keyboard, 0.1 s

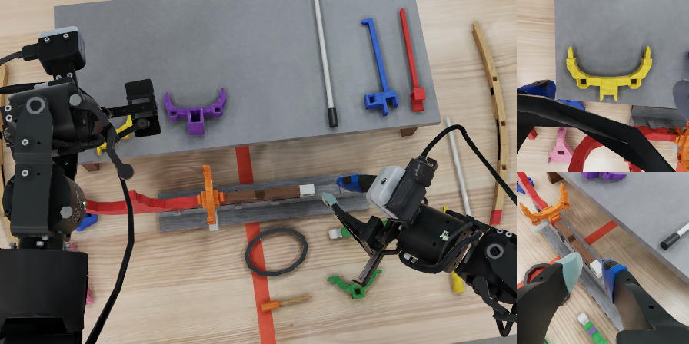R 92 695 164, -75 43 50, 55 1 83, 20. L -198 695 254, -5 94 34, 98 -1 20, 99. Camera 824, 0 97 26, 100 0 0

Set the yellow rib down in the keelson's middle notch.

L> a1 f2 w1
